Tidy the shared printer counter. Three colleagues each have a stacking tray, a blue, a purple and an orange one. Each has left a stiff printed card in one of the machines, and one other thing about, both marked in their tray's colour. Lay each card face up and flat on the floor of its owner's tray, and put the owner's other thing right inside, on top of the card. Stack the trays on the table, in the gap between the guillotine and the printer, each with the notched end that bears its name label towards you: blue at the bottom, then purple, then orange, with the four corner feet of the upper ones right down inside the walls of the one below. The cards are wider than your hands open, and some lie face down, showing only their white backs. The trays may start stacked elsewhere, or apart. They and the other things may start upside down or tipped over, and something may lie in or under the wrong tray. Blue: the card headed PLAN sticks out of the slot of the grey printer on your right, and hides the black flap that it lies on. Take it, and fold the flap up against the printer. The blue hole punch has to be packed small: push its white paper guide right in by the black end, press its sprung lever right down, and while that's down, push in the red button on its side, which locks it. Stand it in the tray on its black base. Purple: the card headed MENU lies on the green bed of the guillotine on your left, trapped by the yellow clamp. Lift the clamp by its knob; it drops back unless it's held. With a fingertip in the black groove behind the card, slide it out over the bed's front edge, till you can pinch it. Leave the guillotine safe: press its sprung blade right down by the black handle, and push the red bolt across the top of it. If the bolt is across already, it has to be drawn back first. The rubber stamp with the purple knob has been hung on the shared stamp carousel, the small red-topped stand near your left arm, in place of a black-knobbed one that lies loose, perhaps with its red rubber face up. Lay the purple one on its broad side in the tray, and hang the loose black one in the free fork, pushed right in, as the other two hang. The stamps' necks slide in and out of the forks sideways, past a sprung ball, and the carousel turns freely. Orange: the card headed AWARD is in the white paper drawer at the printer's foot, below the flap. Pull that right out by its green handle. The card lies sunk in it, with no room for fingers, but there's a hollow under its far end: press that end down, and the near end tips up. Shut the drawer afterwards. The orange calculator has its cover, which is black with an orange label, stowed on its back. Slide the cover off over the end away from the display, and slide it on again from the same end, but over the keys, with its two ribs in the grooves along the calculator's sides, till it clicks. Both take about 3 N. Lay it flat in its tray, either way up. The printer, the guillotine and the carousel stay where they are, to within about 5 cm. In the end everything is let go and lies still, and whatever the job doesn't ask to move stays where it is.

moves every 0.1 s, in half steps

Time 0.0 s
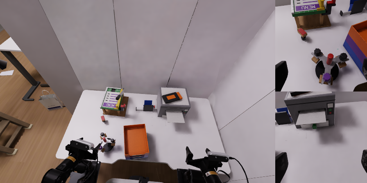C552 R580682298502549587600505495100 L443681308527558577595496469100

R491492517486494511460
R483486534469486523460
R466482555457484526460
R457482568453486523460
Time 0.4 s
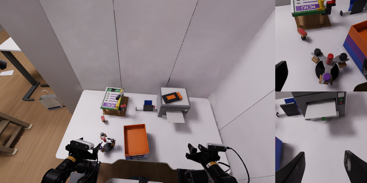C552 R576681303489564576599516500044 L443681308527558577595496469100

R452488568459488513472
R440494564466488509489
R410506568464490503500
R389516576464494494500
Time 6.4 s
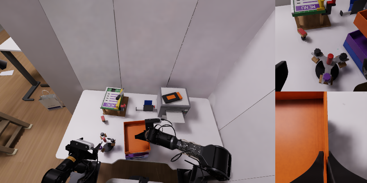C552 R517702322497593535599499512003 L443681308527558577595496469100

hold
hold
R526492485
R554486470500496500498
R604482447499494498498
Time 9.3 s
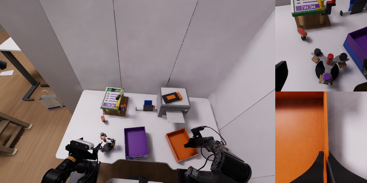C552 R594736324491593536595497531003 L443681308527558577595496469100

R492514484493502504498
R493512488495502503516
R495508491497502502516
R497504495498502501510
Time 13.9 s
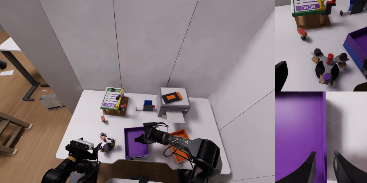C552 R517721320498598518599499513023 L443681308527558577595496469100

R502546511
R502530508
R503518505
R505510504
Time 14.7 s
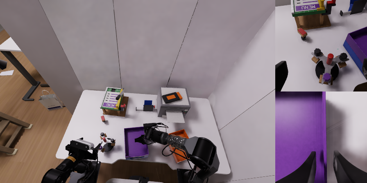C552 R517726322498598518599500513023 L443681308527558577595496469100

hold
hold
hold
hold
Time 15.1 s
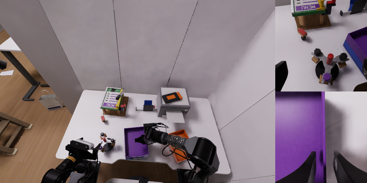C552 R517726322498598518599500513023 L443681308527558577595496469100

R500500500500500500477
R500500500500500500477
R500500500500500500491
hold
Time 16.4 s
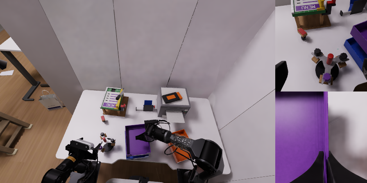C552 R519716322501598518599497512003 L443681308527558577595496469100

R487480498501500506498
R486480499502500508498
R486480499502500508498
R488484500501500506498
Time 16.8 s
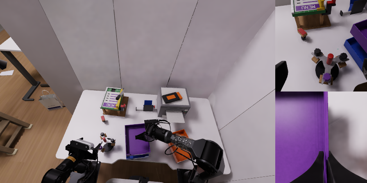C552 R518714322500598518599498512003 L443681308527558577595496469100

R493490500
R497494499
hold
hold
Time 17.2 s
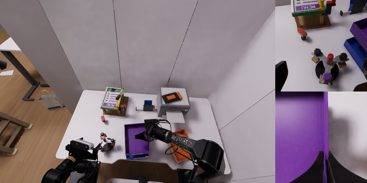C552 R517713322498598519599500512003 L443681308527558577595496469100

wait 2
R526482501502502499498
R551464500503506501498
R595442499504510500498
R631430501505516497498
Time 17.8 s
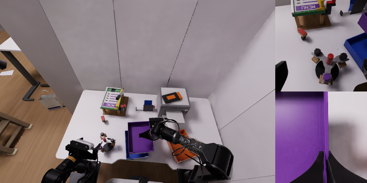C552 R526705322496598522600502509003 L443681308527558577595496469100

R658436499504522495498
R669448499503526493498
R677472497501530495498 L526492520500512496500
R681488495501532495498 L549482539498522489500
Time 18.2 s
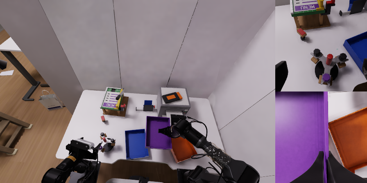C552 R554695323501597525600501493003 L445680309529558576594495467100

R675500493500532496498 L590472570497534479500
R668504493498532497498 L622466591496542470500
R657506495498530497498 L640474605496536465500
R649508495496528498498 L643482610496528465500
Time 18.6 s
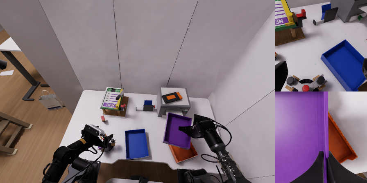C552 R583694323508597524596499473003 L464677322553556564583481447100

R649512504497526499498 L640500617494512471500
R654514515498526501498 L633514621495502475500
R660520535498526501498 L628522624500490481500
R666524548498524501498 L621530628504484488500
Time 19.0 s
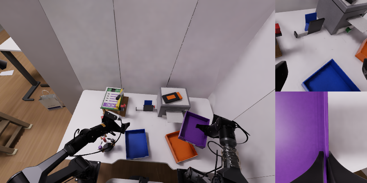C552 R609696325511598519590499457003 L486682341561553559579470446100

R663538559499524503498 L615538630510474494500
R660548565499522503498 L612546629514472501500
R627576576498518504498 L607554625522466506500
R597598584497514502498 L605562621524464509500
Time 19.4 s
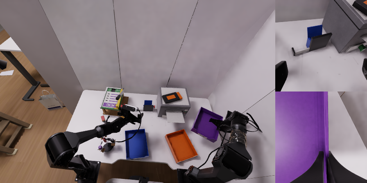C552 R633704335511598516585499447003 L505693362550551570586475457100

R562616589498510501498 L600578608529462513500
R543622588500508500498 L596590599531460517500
R527612568 L581598573532462518500
R517600548 L567602553533462520500
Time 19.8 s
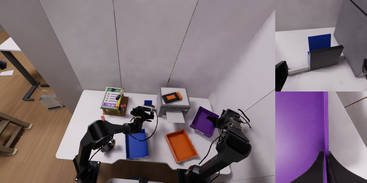C552 R639723348510598515583500444003 L521711377529543585596490472100

R511584526 L542582531526470517500
R507578512 L525560518522476513500
R503564501 L510526508513486506500
R501554497 L503504505508492502500
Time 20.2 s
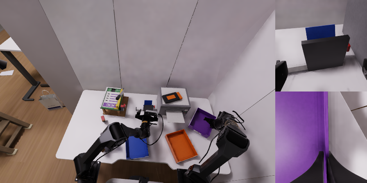C552 R640733350511598516583500444003 L525722380517536592598500482100

R501536497 L501492502504496500500
R501522497 L501490502
R500516496 L503492501
R499514494 L502494499
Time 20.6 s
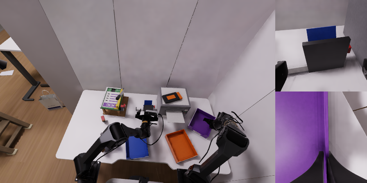C552 R640736351511598516583500444003 L525721380516535592599500483100

R499514494 L502494499
R499514494
R500512496498502501518
R499508498498502501518
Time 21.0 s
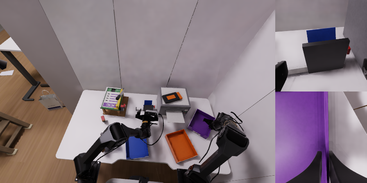C552 R640737350511598515583500443008 L525721380515534593599500484100

R499504498498500501512
R499504498
R499504498
hold
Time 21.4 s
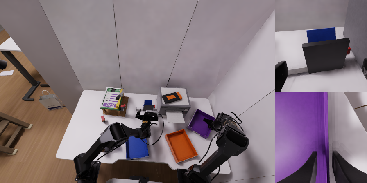C552 R640737350511598515582500443020 L525721380515534593599500484100

hold
hold
hold
hold
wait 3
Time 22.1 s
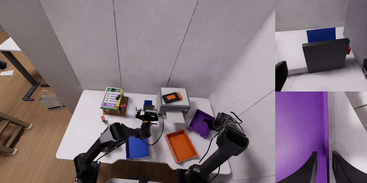C552 R640737350511598515582500443020 L525721380515534593599500484100

hold
R498472497 L504506523
R496444493 L509512546
R491406489 L510518559
R486382488505500497500 L508522565
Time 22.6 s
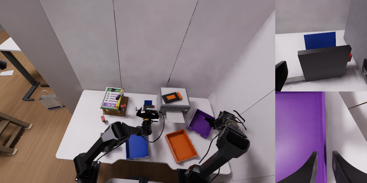C552 R640728349511598514582499443020 L527722387514533593599499485100

R464366482513496495500 L507520551
R446360479520492490500 L508516537
R424364466526490489500 L506512522
R410370454530488487500 L508508509
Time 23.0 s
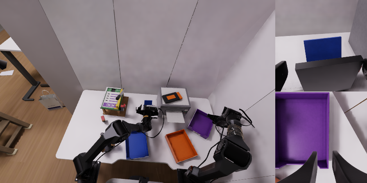C552 R632705345517595525585499447020 L527724393514534593599500485100

R399382439532486488500 L505506504
R395390430534486487500 L504504502
R393408417537484487500 L504504502
R390422410539484488500 L504504502
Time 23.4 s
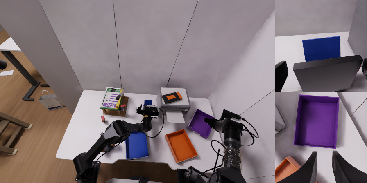C552 R618687334523588542588500453020 L527724393514534593599500485100

R396446408539484491500 L503504501
R404464409539484491500
R425484428531486493500
R445494447523488496500
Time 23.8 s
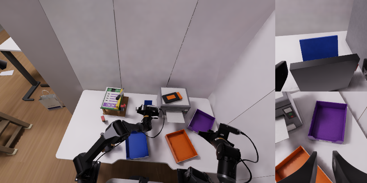C552 R601678317525573564593502462020 L528724392516534593599500483100

R467500473513492499500
R480502491507496500500
R490504499
R496504500
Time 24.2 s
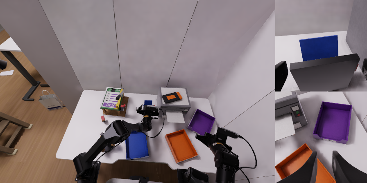C552 R598678315522571567594503465020 L528724392516534593599500483100

R499502498
hold
hold
hold
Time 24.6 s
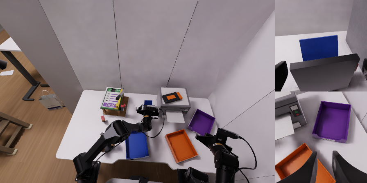C552 R598678315523570567594503465020 L528724392516534593599500483100

hold
hold
hold
hold
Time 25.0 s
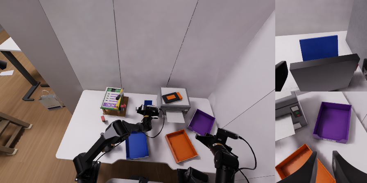C552 R598678315523570568593504465020 L528724392516534593599500483100

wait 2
L500500504
L500500507
L500500507
L503498505
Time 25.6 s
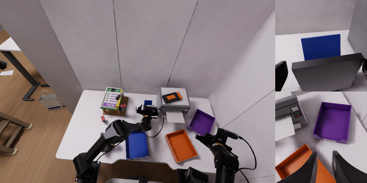C552 R598678315523570568593504465020 L527725393515535592599500484100

L505494504502500499460
L505494501502500499460
L504494502502500499460
L502494503502500499460
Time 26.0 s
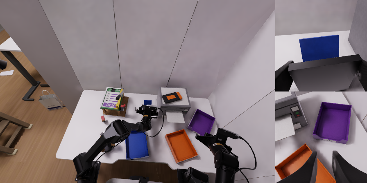C552 R598678315523570568593504465020 L527725394515535593599500484081

L502494503502500499460
L501496502502500499460
L501476497
L496458493
L488434479
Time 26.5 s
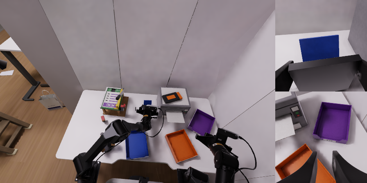C552 R598678315523570568593504465020 L527725393515536592599500484081

L481408467
L482408466
L488420472
L492446484
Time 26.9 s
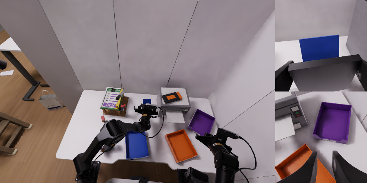C552 R598678315523570568593504465020 L525714389516536592599500483081

L495464491
L495474496
L496476498
L498474497
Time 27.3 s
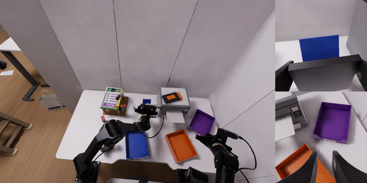C552 R598678315523570568593504465020 L524714388515536592599501483081

L498474497
L499476498
L497484499
L496492500
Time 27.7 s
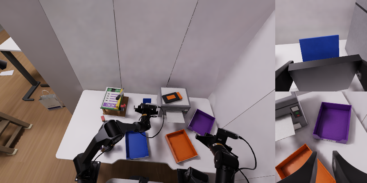C552 R598678315523570568593504465020 L524710388516535593599500484081

hold
hold
hold
hold
L503468493507510508490
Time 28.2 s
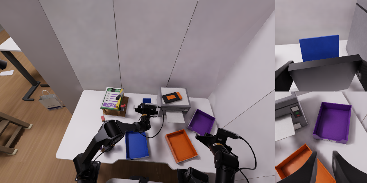C552 R598678315523570568593504465020 L524710388515534593599500484081

L504436488515520514490
L508388470533538527490
L512352453544550534490
L507340430555560542490
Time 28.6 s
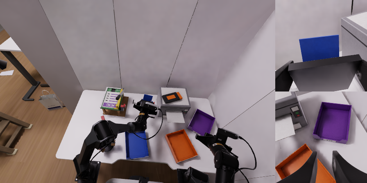C552 R598678315523570568593504465020 L524695383527524593594514470081

L505342411560562546490
R470504516498490515540 L496362388564562548490
R441508530496482528540 L490378373566562552490
R390508547491468552540 L479406356568560552490
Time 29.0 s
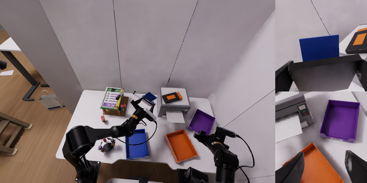C552 R595678317517571568594509468055 L524669365555503583571550451081

R353504555489458567540 L472424344571558553490
R327492550483454577532 L463456336575556551490
R315482541481452581514 L456478333575554548490
R311466527476454582500 L455502343570546542490
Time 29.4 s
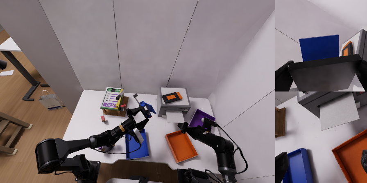C552 R566677326466572560586549490099 L517659331584491554533587464081

R312456517474454581500 L455518359563540539490
R315440506469454581500 L466522399547528528490
R319430496468456582500 L475524431533520520490
R334422492467458578500 L489516467516508511490
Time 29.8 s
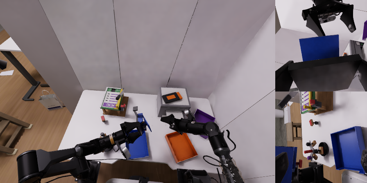C552 R538669329425555537557582496099 L510662313593492536514598485081

R348418488467462573500 L495508491506502506490
R386432489474470558500 L500504504
R416444487480476545500 L502504508
R452464489489484525500 L502504508
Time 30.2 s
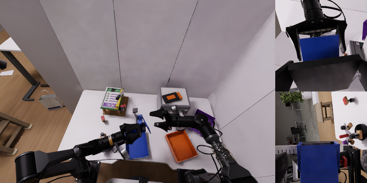C552 R522661329408534521533594489099 L510662312594492534513598487081

R473478490494488513500 L502504508
R487488489497492507500 L501504506
R489492490498492504500 L501502506
R491494489499492503500 L503502505
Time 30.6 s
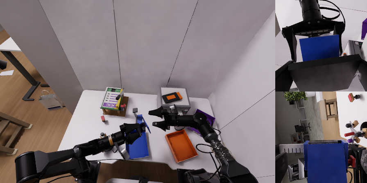C552 R520659329407530519529595488099 L510663312593493535513598487081

R491494489499492503500 L502500503
R492494491499494503500
R494496494
hold
